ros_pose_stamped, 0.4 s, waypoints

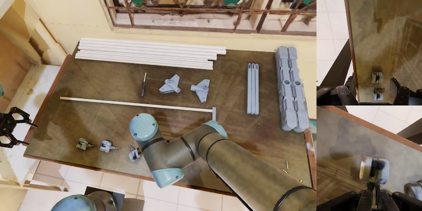R 260 101 29, 0 1 -100, -40 92 0, 6. L 215 562 171, 0 -42 -91, 100 -2 1, 65. Camera 102 -15 811, 42 17 -89, 19 -98 -9
right_pose: {position: {x: 0.2598, y: 0.1011, z: 0.0293}, orientation: {x: -0.203, y: 0.979, z: 0.002, w: 0.002}}
right_gripper: {position: 0.0064}
left_pose: {position: {x: 0.2145, y: 0.5620, z: 0.1714}, orientation: {x: 0.698, y: 0.682, z: -0.153, w: 0.154}}
left_gripper: {position: 0.0653}

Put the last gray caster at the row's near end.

right_pose: {position: {x: 0.2596, y: 0.1009, z: 0.0221}, orientation: {x: -0.203, y: 0.979, z: 0.002, w: 0.001}}
right_gripper: {position: 0.0000}
left_pose: {position: {x: 0.2145, y: 0.5620, z: 0.1713}, orientation: {x: 0.698, y: 0.682, z: -0.153, w: 0.154}}
left_gripper: {position: 0.0657}
